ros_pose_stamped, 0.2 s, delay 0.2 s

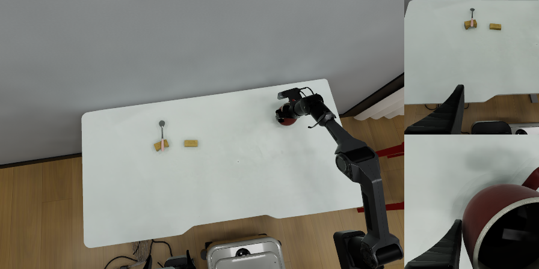R 543 -237 53, 17 2 -98, 14 -99 1, 91. L 86 309 329, 73 -5 -68, -3 -100 4, 100. Camera 194 213 1159, 27 -6 -96, -15 -99 2
right_pose: {position: {x: 0.5432, y: -0.2374, z: 0.0531}, orientation: {x: -0.994, y: -0.071, z: -0.087, w: 0.003}}
right_gripper: {position: 0.0907}
left_pose: {position: {x: 0.0857, y: 0.3093, z: 0.3291}, orientation: {x: 0.916, y: -0.008, z: 0.401, w: 0.024}}
left_gripper: {position: 0.0998}

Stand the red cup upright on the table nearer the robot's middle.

right_pose: {position: {x: 0.5561, y: -0.2358, z: 0.0868}, orientation: {x: -0.991, y: -0.067, z: -0.114, w: 0.005}}
right_gripper: {position: 0.0698}
